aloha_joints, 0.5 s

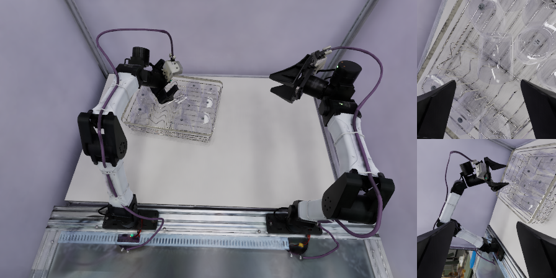R joints -8 80 72 -3 -62 58, 367 -187 367, 57 82 -8, 27 -28 -92, 90. L joints -5 113 104 -43 29 52, 498 200 182, 49 -53 -69, -85 -46 -25, 90. Camera -150 14 889, 50 1 -87, 3 -100 1
[-0.094, 1.980, 1.822, -0.752, 0.502, 0.912, 1.00, -0.140, 1.400, 1.265, -0.052, -1.081, 1.007, 1.00]

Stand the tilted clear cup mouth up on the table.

[-0.097, 1.984, 1.581, -0.500, 0.494, 0.904, 1.00, -0.140, 1.400, 1.265, -0.052, -1.081, 1.007, 1.00]
